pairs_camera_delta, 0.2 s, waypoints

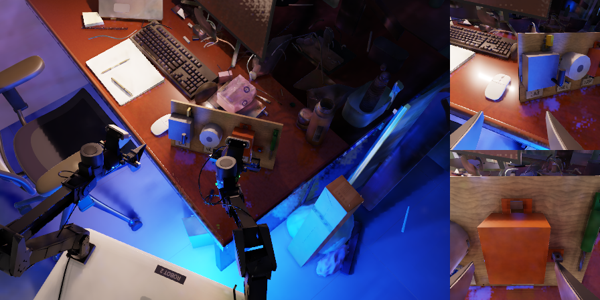R 50 -2 1295, 25 -62 75, 97 22 -13, 86. L -292 -24 1250, 56 -50 66, 82 42 -38, 65. Camera 1244, 0 -51 -86

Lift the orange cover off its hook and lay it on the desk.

R: position x=+1 y=-4 z=+4 rotation rx=+0.1 ry=+0.0 rz=-0.1 grip=+1 | L: position x=+0 y=+0 z=+0 grip=+1
